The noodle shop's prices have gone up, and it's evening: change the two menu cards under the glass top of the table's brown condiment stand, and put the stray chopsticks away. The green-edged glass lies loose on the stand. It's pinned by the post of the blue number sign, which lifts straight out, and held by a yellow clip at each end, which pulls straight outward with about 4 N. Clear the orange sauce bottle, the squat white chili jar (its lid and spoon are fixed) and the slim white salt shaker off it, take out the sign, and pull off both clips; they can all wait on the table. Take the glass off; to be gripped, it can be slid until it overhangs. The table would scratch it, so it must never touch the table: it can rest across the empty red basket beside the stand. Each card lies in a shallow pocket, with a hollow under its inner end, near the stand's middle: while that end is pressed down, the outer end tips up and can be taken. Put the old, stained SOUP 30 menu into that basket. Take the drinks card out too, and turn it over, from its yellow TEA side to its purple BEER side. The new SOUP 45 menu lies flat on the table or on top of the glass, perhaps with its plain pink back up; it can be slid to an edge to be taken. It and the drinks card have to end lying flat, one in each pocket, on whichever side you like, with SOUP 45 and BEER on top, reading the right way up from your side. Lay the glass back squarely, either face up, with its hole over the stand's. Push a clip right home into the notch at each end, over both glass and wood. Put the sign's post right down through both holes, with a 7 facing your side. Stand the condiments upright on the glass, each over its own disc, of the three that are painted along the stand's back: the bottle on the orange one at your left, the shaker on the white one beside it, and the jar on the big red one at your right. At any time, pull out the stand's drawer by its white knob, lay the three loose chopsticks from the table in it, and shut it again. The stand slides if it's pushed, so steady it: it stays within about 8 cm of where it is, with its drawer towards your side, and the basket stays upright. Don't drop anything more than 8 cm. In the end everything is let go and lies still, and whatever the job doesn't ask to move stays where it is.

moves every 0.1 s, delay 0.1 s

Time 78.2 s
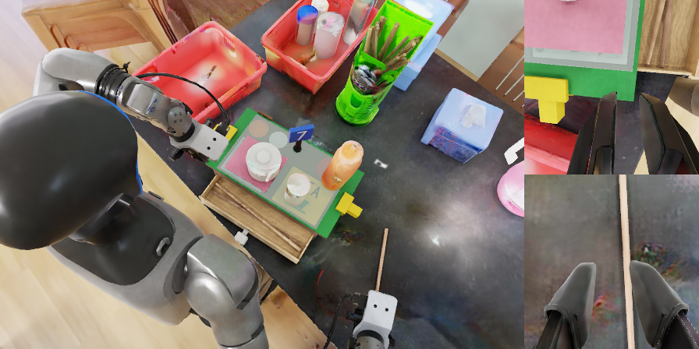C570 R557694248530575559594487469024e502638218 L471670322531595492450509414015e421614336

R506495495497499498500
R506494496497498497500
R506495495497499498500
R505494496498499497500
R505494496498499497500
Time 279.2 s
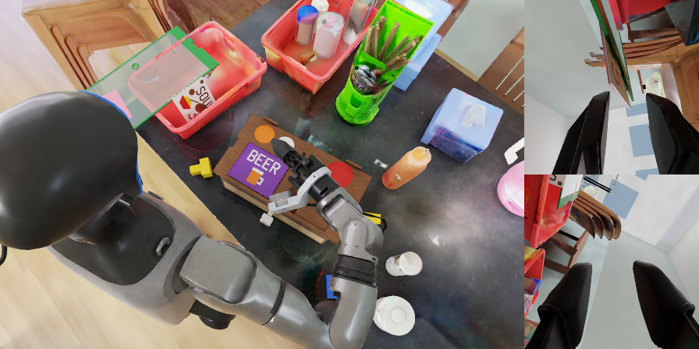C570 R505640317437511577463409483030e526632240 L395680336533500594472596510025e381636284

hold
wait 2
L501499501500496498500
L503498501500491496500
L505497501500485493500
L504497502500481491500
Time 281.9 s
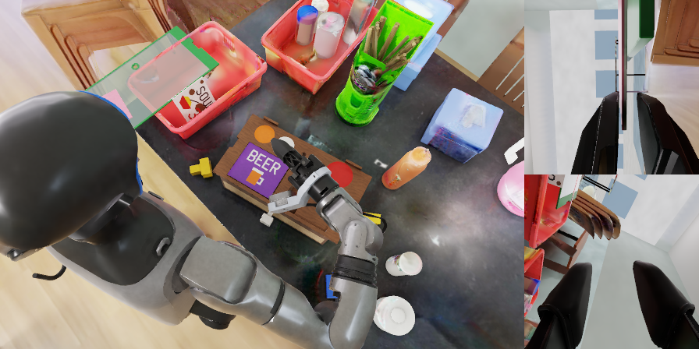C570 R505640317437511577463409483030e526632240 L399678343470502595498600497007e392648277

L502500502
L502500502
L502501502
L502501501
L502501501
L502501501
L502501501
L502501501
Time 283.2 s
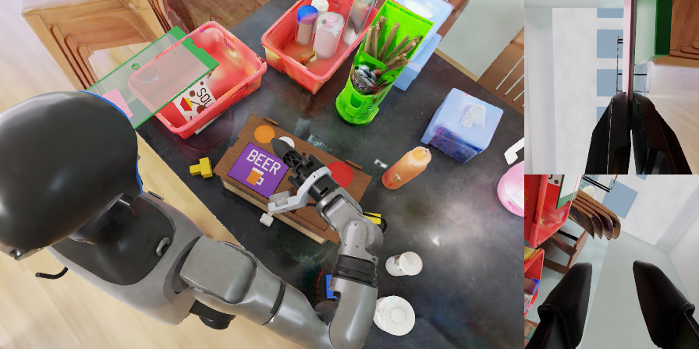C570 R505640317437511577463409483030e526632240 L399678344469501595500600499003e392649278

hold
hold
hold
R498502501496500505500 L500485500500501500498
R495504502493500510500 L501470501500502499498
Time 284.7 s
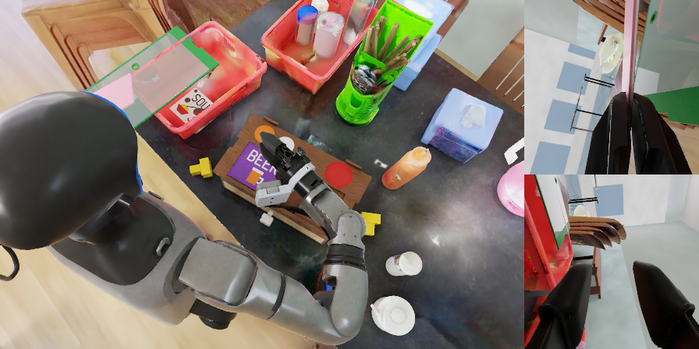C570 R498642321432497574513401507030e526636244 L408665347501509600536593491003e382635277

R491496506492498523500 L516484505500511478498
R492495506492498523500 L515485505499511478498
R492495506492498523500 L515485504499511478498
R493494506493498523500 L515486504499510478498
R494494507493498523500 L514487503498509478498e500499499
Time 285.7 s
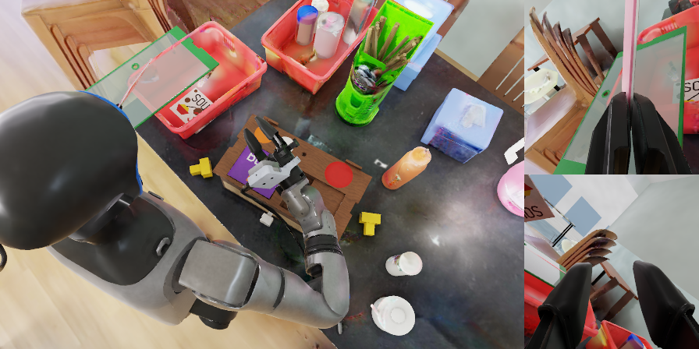C570 R493637327442468575571434527030e524643250 L423657348540507592577552463003e379631278

R498496507494498523500 L516487502494507478498
R498497507493498523500 L517488501494508477498
R498498507493497523500 L517489501493508478498
R497498507494497523500e490512504 L516490500492507478498
R497497507494496523500e489512503 L516490500492506478498e504509503
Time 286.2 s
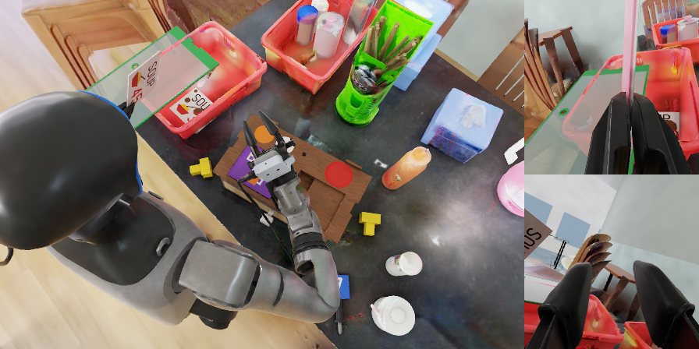C570 R494636330454458578588465532030e521646251 L432653347554503584582522447003e380633281

R498499506494497522500 L517491500491506478498
R499498506494497522500 L517490500491507478498
R497500505495496523500 L518490499491507479498
R495501505494495523500 L518491499491507479498
R495502505494495523500 L519491499490506478498
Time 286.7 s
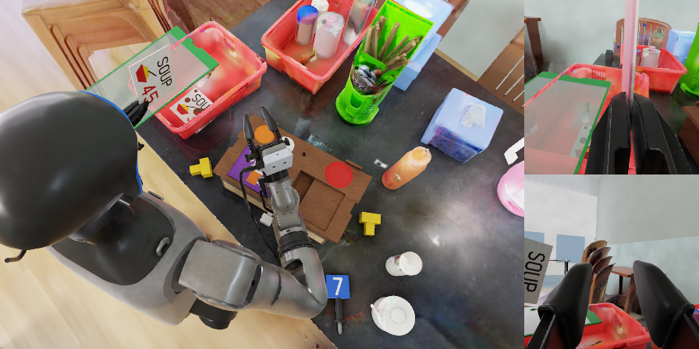C570 R495637333469451582593500536030e517651253 L441650346564496577576489436003e382637283

R494502504494495522500 L518492499490506478498
R493502504495495522500 L518492499489507479498
R493502503495494522500 L518493498489507479498
R492502503495494523500 L519493499489507480498e512515503
R491502503496494523500e486509500 L520494498489507480498
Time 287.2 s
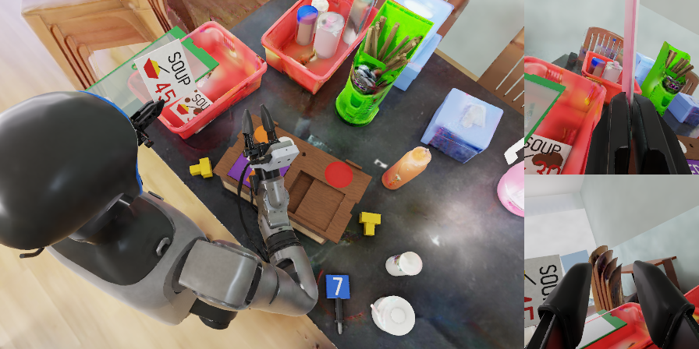C570 R495638335482450585586534538030e513653254 L450647345570486570560457432003e386643286

R490501503496493523500 L521494498489508480498
R490501503497493522500 L521495498489508480498
R490499502497493522500 L521495499488508480498
R488500501497493522500 L521496499489508481498
R487499500498492522500 L521495499489509481498
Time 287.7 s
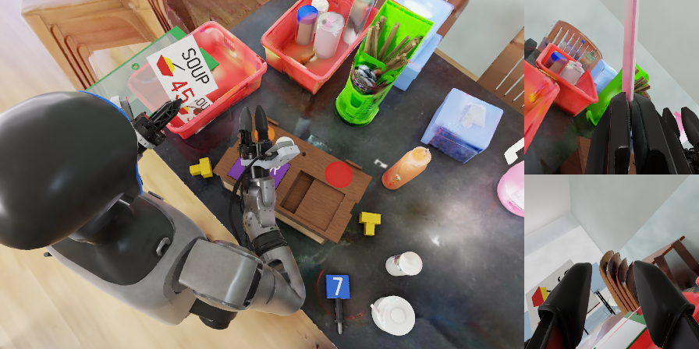C570 R494640337494452588566564539030e509656254 L460644343573474564534432434003e393650288

R487498500499492522500 L522496499489509481498
R487497500499492520500 L523495499490510480498
R487497500499493518500 L524495499490510480498
R488496499501494511500e489504499 L524495500491510481498
R490496499502496506500 L524495501492510481498
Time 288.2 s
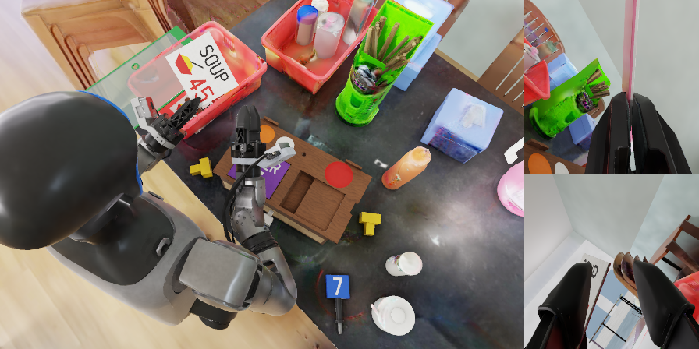C570 R492641338502455589541582540030e505658254 L470641342572461557501418442003e402656291

R492495499502497501500 L516497501494507488498
R492494499 L514497502495506490498
R491495499 L513496502496506490498
R492495499 L514495504496507489498
R492495499 L512497503497506491498
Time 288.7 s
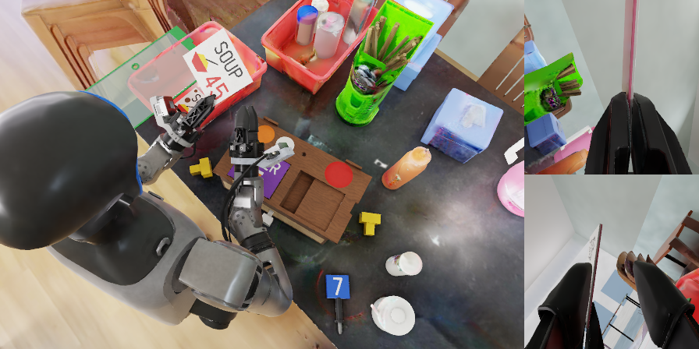C570 R492641338502455589538583541030e504659253 L478639342569450553479417449003e410659293

R492495498 L510496503497505493498e513503503
R492495498 L509496503498504493498e513503502
R492495499 L508495503499504493498
R492495499 L508495504499504493498
R492495499 L507495504498504494498
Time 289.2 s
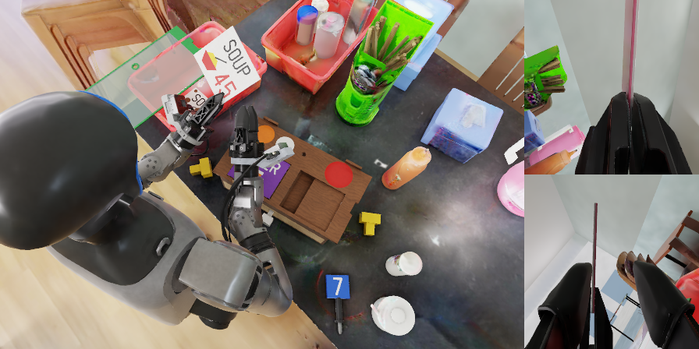C570 R492641338502455589538583541030e504659253 L482639343567444549467418453003e415660295

R492495499 L505496503499503496498
R492495499 L502496502
R493495498 L501496502
R494496499 L501496502
R497497499 L501496502
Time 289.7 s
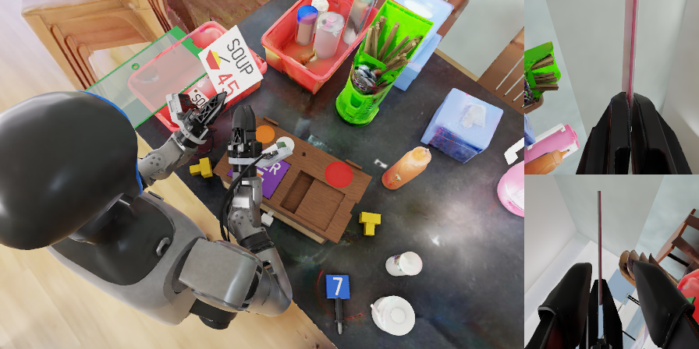C570 R491640338501454589538583542030e503659253 L483638343567443548463419455003e416660296

R498499500 L502496502
R498499500 L502496502
R498499500 L502496502
L501495502
L501495501
L501495501
L501495502
L501496502
L501496502
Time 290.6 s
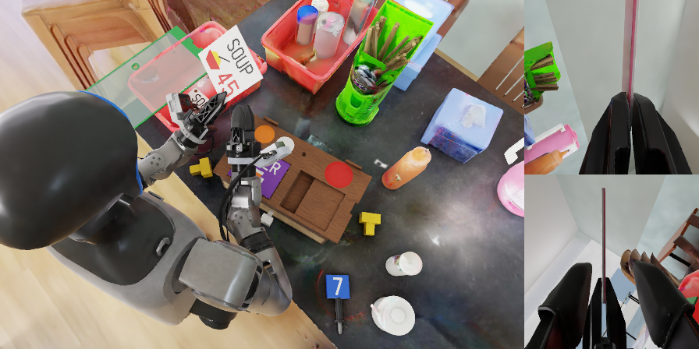C570 R490640338500454589538582543030e503659254 L483638343567442547462419455003e416660296

L501496502
R501494507501502501500 L502496501
R502488514501504502500 L502495501
R502487518501504502500 L501496501
R504490519 L501497501
R504492519 L501497501
R503492520 L501497501
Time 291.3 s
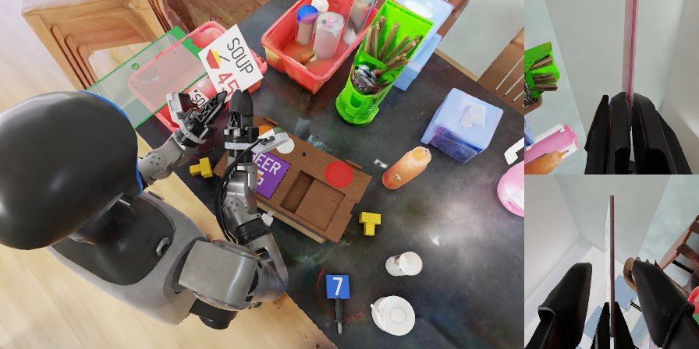C570 R490634344504452587538582544030e502659260 L483638343566442547462419455003e416660296

R502497513 L501497501e504501496
R503501506 L501497501e504501496
R503503502498500501470 L501498501
R502502501499500501470 L502499500
R502501501499500501484
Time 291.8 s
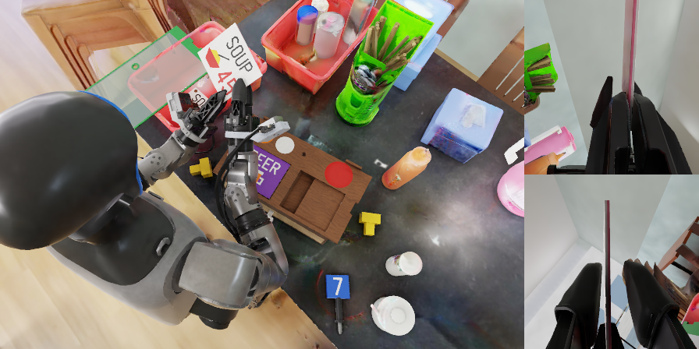C570 R490633348504452588538582543010e502659264 L483638344566442548461419456003e417661295

R503502501 L501497499
R503502501 L501497499
R502502501 L501497499
R502502501 L501497499501500500524
R502502501 L501497499501500500524
R502501501 L501498500500500500517
R502501501
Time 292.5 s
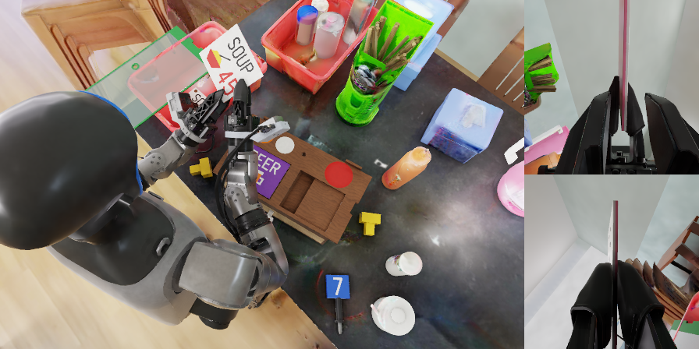C570 R490633348504453588538582542003e502659264 L483638344566442548461419455024e417661295

hold
hold
hold
L496503496
L492506493
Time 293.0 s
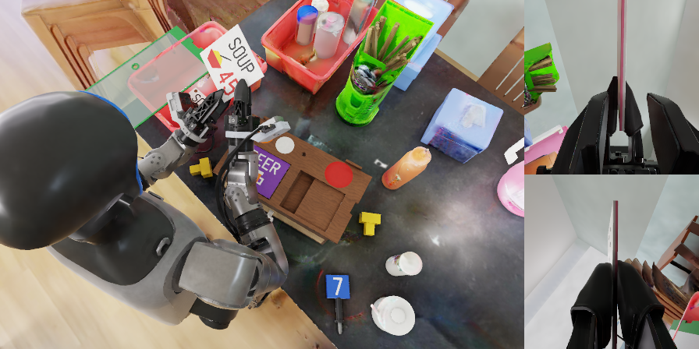C570 R491633348505453588538583542003e502659264 L483638344566442548462419456026e417661295

L491508492
L495505494
L496504495
L496505495
L495506494
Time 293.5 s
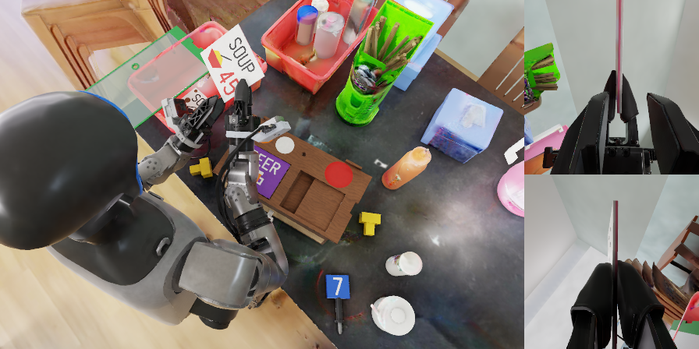C570 R491633348505453588538583542003e502659264 L480640342565442549461419456026e415661293

L495506494
L495505494
L495505495
L497503496
L499502497e501501495
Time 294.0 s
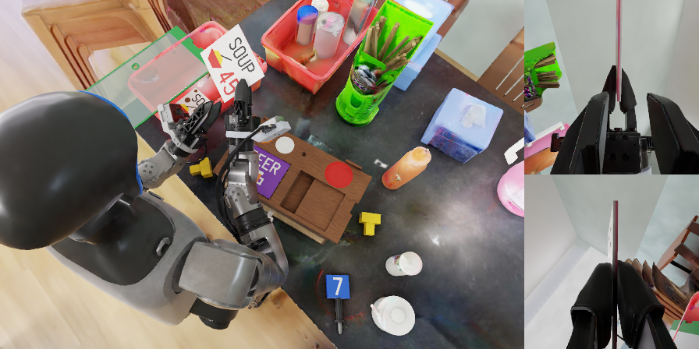C570 R491633348505453588538583542003e502659264 L477642340565442549461419456026e413660291

L500502498e502501495
hold
hold
hold
hold
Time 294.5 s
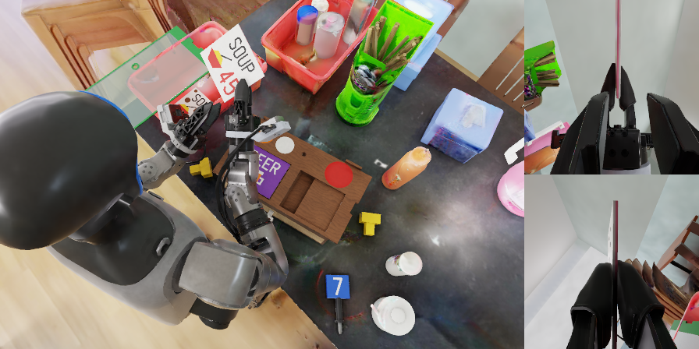C570 R491633348505453588538583542003e503658264 L477642339566442548461419455026e413660290

R506506505496496498498 L495503501502497505500
R511512510491493495498 L490503502504493510500
R521519510488488493498 L486502504507490514500
R526523508488485493498 L484501505508488515500
R520517505491489496498 L489500504506491510500
R521516498492490498498 L490500503506492510500
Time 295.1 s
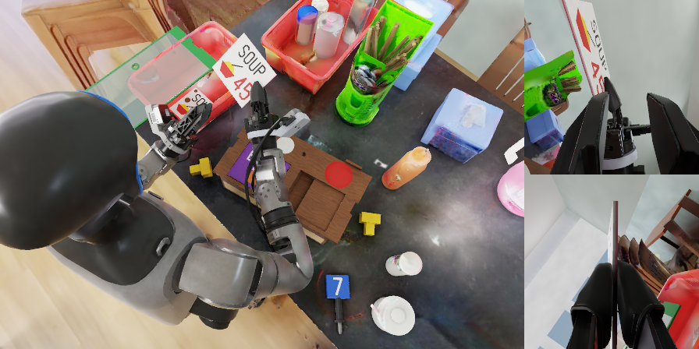C570 R498640351487466593541584537003e513653263 L473644340569449552480418447026e409659288

R526518491491490497498e514489488 L489500503507492512500
R528517491491491496498e512491489 L489501502506493512500
R526517486490491498498 L491500503506493511500
R528518480490492498498 L491500503506493511500
R530520476488492498498 L490501503507492512500
